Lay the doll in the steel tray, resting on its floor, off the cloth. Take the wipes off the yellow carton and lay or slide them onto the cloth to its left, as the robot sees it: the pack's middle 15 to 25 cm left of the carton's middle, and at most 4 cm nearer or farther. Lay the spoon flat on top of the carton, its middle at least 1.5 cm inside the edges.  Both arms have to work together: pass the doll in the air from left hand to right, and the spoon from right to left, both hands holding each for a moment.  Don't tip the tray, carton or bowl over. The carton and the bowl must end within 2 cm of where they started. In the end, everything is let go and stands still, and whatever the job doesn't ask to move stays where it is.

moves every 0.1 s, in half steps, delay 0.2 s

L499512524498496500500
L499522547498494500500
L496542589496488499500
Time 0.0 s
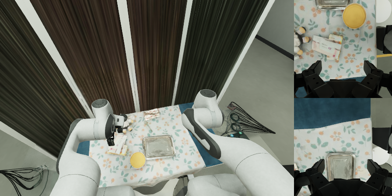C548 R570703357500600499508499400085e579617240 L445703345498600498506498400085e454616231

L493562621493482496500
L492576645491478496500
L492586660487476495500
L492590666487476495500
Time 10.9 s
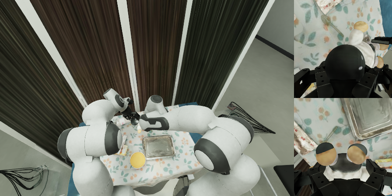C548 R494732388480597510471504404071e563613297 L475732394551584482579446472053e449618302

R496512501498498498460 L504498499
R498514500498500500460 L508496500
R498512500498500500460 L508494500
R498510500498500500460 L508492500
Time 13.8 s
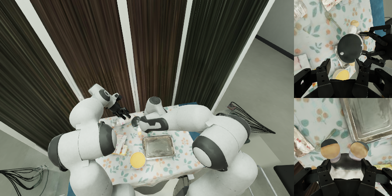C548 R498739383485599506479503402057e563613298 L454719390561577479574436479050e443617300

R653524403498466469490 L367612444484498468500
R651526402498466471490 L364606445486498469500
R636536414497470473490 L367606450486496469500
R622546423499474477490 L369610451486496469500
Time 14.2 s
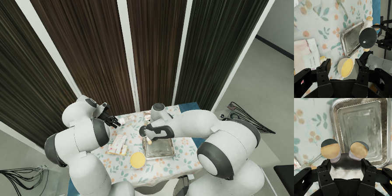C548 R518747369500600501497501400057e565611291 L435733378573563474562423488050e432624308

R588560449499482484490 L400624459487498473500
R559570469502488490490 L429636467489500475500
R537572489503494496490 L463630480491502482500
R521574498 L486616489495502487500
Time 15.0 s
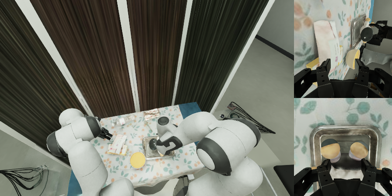C548 R530764359509600500508500400057e565612297 L424754371583547471548412497050e419640320

R510502512502502500528 L479528494
R510498512502502500528 L479530492
R510498512502502500528 L482530490
R512498511502502500520 L484526490
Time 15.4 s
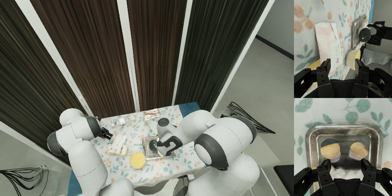C548 R530765359509600500508500400069e565613299 L423755372583547471548412496050e418642321

R511500508502502500511 L487518493
R509500506 L492508498
R504478501
R500454498 L500496502
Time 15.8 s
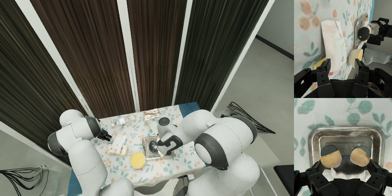C548 R531765361509600501507501400085e566613299 L421758371584546471547412496050e417644322

R499412496 L502494500
R499374494 L504496499
R500364490 L505496497
R499370485 L505496497
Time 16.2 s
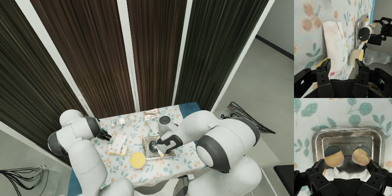C548 R531759362508600501505501400085e567611293 L420758371584546471547412496050e417644322

R496410479 L505496497
R495448473 L503496496
R494476472496496501500 L503496496
R494492472494496501500 L503496496
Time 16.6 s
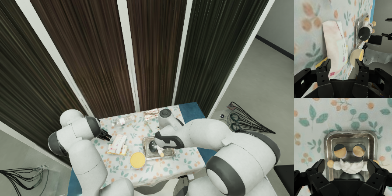C548 R532743364510599504505503400085e569609280 L421758371583547471548412496050e417644322

R494496472494496501500 L503496496
R494496472494496501500 L503498496
R493496476496496501500 L503498496
R497494483 L503500496
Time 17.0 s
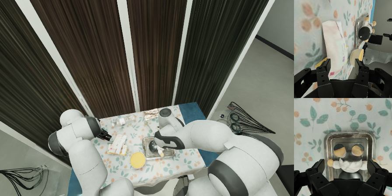C548 R532743362510600502506501400085e569609277 L421758371583547471548412495050e417644322

R500494490
R503496496
hold
hold
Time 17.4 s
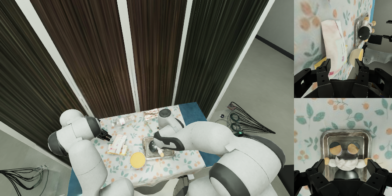C548 R531742360509600502508501400085e569609276 L421758371583547470547412496050e418643322

hold
hold
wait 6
R490508516498484502460
R482512529498468502460
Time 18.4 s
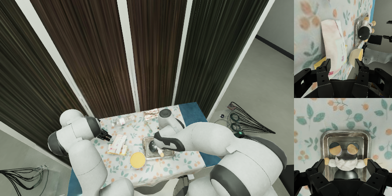C548 R531742360509600502508501400085e569609276 L421758371583547470548412496050e418643322

R465520552498442502460
R452528574497424504467
R443536588496410501476
R439542596496404501486
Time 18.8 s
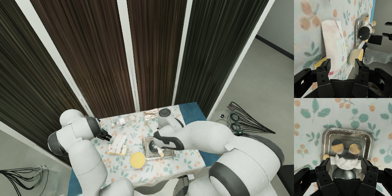C548 R528743365508600503535500406048e568610282 L421758371583547471548412496050e418643322

R437546599494402501495
R436548601494400501500
R436548603496400501500
R436546603496400501500
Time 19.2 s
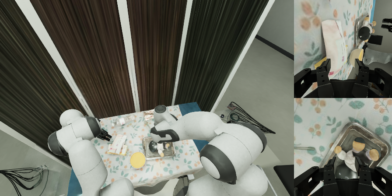C548 R520748376505600503575498434038e565612295 L421758371583547471548412496050e418643322

R438546604497398504500 L502508498
R439546606497398504500 L507516497
R439544606498400502500 L511530494
R439544606498400502500 L516542491500498498500
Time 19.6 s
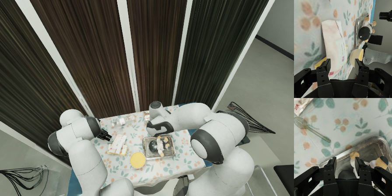C548 R512752386503600502596498473038e563617308 L421758371583547471548412496050e418643322

R440544604496400501500 L518546490
R440544602496400501500 L516548491
R448538593496412501500 L513540497
R456534583496426499500 L508530502
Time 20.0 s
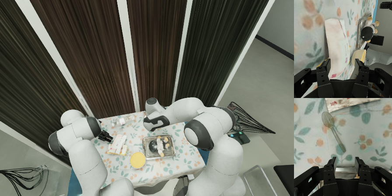C548 R504757398500600502597499523038e561624320 L423763369583548471549413497050e418644323

R471524561498452500500 L505520503
R481516543498472498500 L503514505
R490508529500486498500 L501510504
R496504520500492498500 L501510504
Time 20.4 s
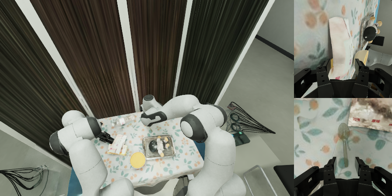C548 R499761406499600500587501550038e560630329 L424765369583547470549413498050e417646323

R500502518500494498500 L501510504
R503500517 L501510504
R501502515 L500508502
R500504510 L498506502
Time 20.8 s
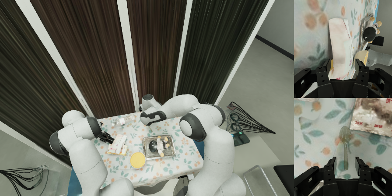C548 R498761407499600500585501552038e560632330 L425766369584547471548412497050e417646324

R499504504 L495502503
L495500503
L495498503
L497498504
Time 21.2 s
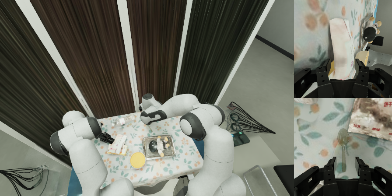C548 R499761408500600500585501553038e561633331 L425767369584546472547412496050e417647324

hold
hold
hold
hold
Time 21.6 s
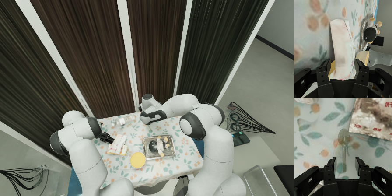C548 R498761408500600500585501553038e561633332 L424767369584547472548412496050e417647324

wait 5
L505498497
L509500496
L518500493
L524500491
L531500488
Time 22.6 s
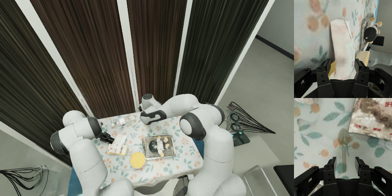C548 R498761408500600500585501553038e561633332 L425767369584547471548412496050e418647325

L535500487
L531498486
L530498486
L521496488
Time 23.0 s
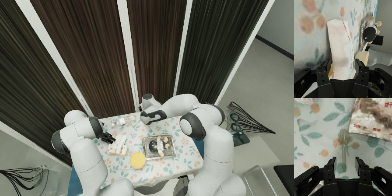C548 R498761408500600500585500553038e561633331 L428768369584545470546412496050e418647325

L514496491
L510496492501496504460
L510494492501496504460
L510494492501496504460
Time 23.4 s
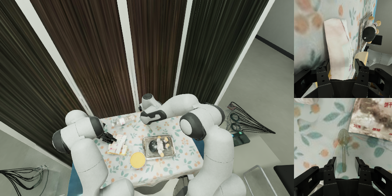C548 R498761408500600500585500553038e561633331 L429768368584545470546411497047e419647325

L510494492501496504462
L510492492501498504470
L507494493501498504477
L505498495502500502479
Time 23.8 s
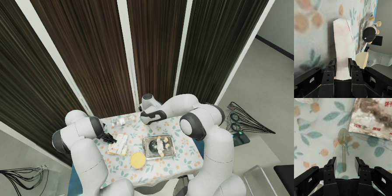C548 R499761408500600500585500553038e561633331 L430767368584545471547412497021e419645325

L503502496500500502480
L500494498500500500481
L496486497498500500482
L489462496
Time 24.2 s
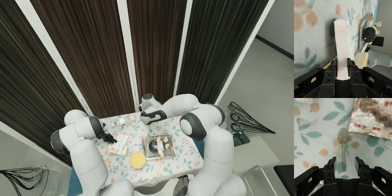C548 R499761408500600500585500553038e561633331 L431766367584547472548412496018e420643323

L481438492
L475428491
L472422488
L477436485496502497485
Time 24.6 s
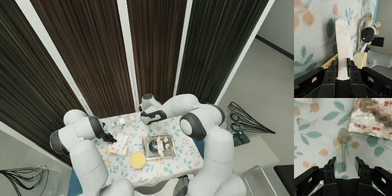C548 R499761408500600500585500553038e561633331 L430762368583548473549413496015e421640321

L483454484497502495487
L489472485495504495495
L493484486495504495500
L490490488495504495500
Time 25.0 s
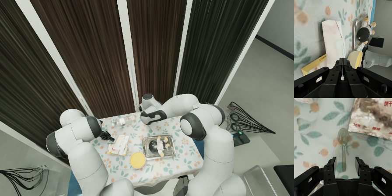C548 R499761408500600500585500553038e561633331 L428756367583549474550413495001e422637318

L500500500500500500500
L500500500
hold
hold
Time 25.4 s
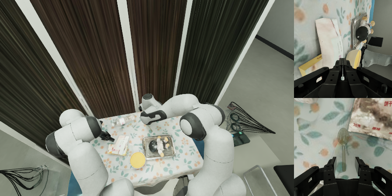C548 R499761408500600500585500553038e561633331 L429755366584548474549413496001e422636318

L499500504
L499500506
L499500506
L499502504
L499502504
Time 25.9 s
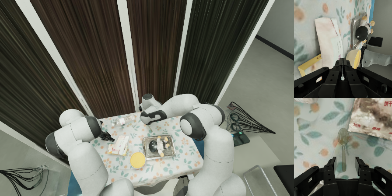C548 R499761408500600500585500553038e561633331 L429755366584548474549413496001e422636318

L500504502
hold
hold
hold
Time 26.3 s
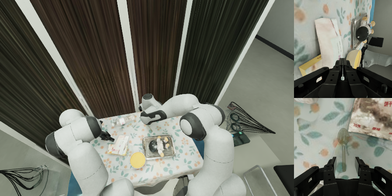C548 R499761408500600500585500553038e561633331 L429755366583549474550413496001e422636317

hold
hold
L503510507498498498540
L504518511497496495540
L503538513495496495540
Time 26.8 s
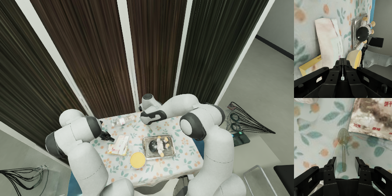C548 R499761408500600500585500553038e561633331 L429755367583549474549413496004e422636318

L505556513495496495538
L504566511495498497530
L504568511496498497522
L501554513498500498514
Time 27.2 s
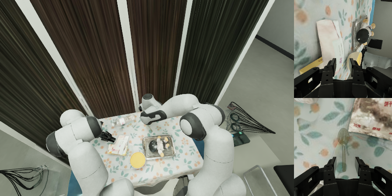C548 R499761408500600500585500553038e561633331 L430760367585548476549413498036e421638319

L499540514501502496505
L497526516
L497524516
L495522515
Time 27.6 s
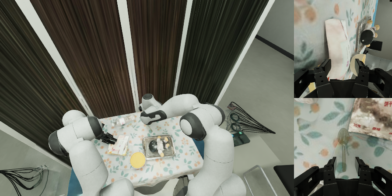C548 R499761408500600500585500553038e561633331 L431764367585547476548412501050e420641321

L495520515
L495520515
L495520515
L495520513
L496516509
L497506504
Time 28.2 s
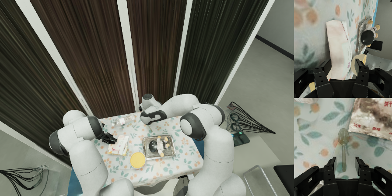C548 R499761408500600500585500553038e561633331 L431766368585547476548412499050e420642322

L498496500
L498494500
L498494500
L498494500
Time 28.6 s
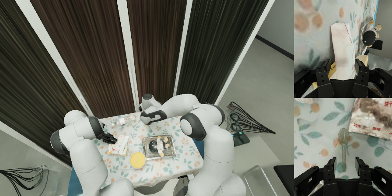C548 R499761408500600500585500553038e561633331 L431768369585546476547412499050e419644324

L498494500
L498494498
L500494498
L501494496
L503496495
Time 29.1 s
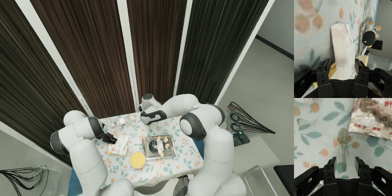C548 R499761408500600500585500553038e561633331 L430768369585546476547412498050e419644323

L503496495
L508494491498500502500
L510494490
L519494486
L528494483
L532494482
L536494483
L533494486
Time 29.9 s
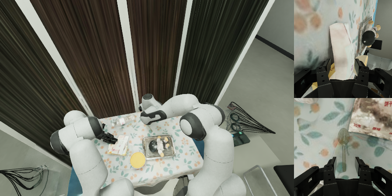C548 R499761408500600500585500553038e561633331 L432768368586545475546411499050e419644323

L531494488
L522494490
L516494493
L514494493
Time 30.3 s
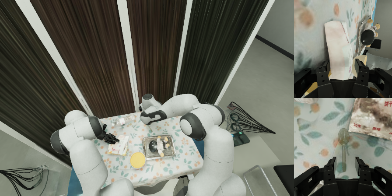C548 R499761408500600500585500553038e561633331 L435768367586545475546411499050e420643323

L513494495
L513494495
L511494494
L511494494
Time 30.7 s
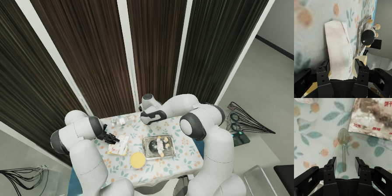C548 R499761408500600500585500553038e561633331 L436768367586545475547412499050e421642323

L507494493
L503494496
L498496498
L496498499
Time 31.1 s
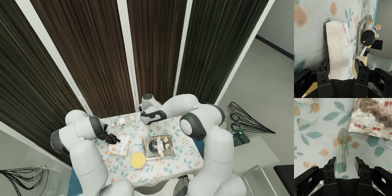C548 R499761408500600500585500553038e561633331 L438767366585547476548412498050e422641322

L494500501
L496502501
L496502501
hold
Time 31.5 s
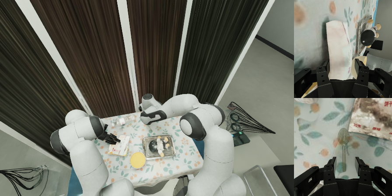C548 R499761408500600500585500553038e561633331 L437767366585547476548412499050e422640322

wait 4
L500502502498502500460
L500500502498502500460
L500500502498502500460
L500500502498502500462
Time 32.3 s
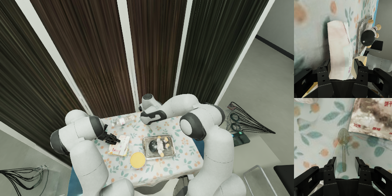C548 R499761408500600500585500553038e561633331 L437767366585547476548412500034e422640322

L500500502498502498470
L500502500498502498479
L498502500500502498481
L498504500500502500482
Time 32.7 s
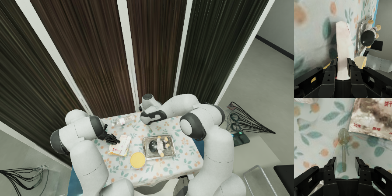C548 R499761408500600500585500553038e561633331 L437766366585547476548412500017e422640322

L498504498500502500483
L498504498500502500484
hold
hold
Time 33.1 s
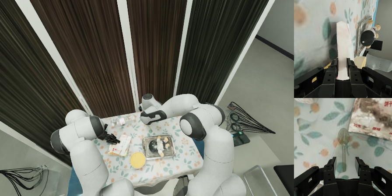C548 R499761408500600500585500553038e561633331 L437766367585546475548412500016e422641322

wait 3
L498494498
L500488498
L503472496
L507458497
L504440499
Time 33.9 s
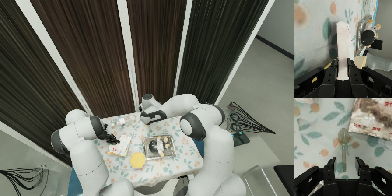C548 R499761408500600500585500553038e561633331 L437766366585546474548412499016e422640322

L502422498
L500418500
L498418498
L501436496
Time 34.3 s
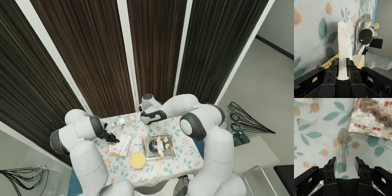C548 R499761408500600500585500553038e561633331 L436760367584547473548413498014e423638320

L506452493
L510466492
L512474490498496498490
L512474490498496498490
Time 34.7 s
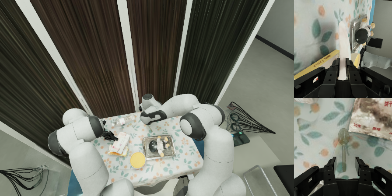C548 R499761408500600500585500553038e561633331 L435757368584548473549413498012e424636318

L512474490498494498490
L512476492
L509480496
L506486499
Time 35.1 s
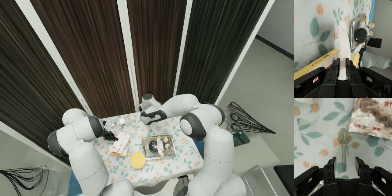C548 R499761408500600500585500553038e561633331 L436755366584547473549413499012e424634317

L504492503
L501498504
L499504506
L499506504
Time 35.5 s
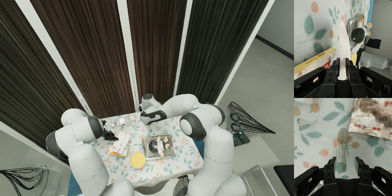C548 R499761408500600500585500553038e561633331 L437753366585547475548413500012e425633316

L497506504
L497506504
L497506504
L497506504
L499506504
L499506504
L478506496502496498490
L456506487504492499490
L420506471506482499490
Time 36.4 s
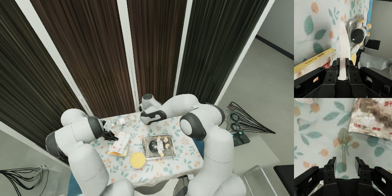C548 R499761408500600500585500553038e561633331 L436753366585547476548412501012e423633315

L392506457511476498490
L376504446513472497490
L373502441515470497490
L378500440515470495490
